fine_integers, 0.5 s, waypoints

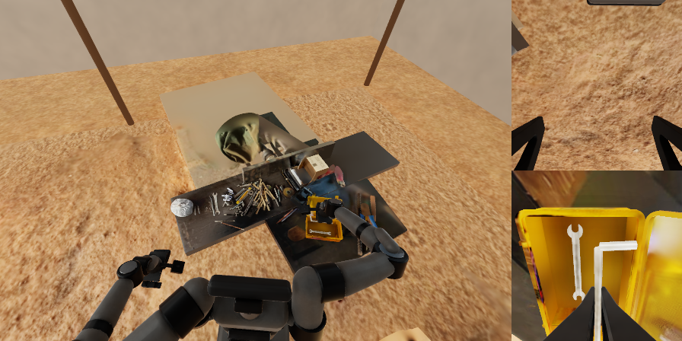R 425 -310 73, 0 0 -100, 100 -7 0, 5. L 125 370 140, 1 0 -100, -100 0 -1, 89. Camera -117 -14 1102, 64 3 -77, 6 -100 1
42456,-30970,7324,22992,21375,-69,515,12536,37021,14015,-22122,22155,-90,8923

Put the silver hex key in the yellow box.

42115,-31468,3906,23015,21308,41,0,12545,36983,14037,-22080,22222,-4,8925
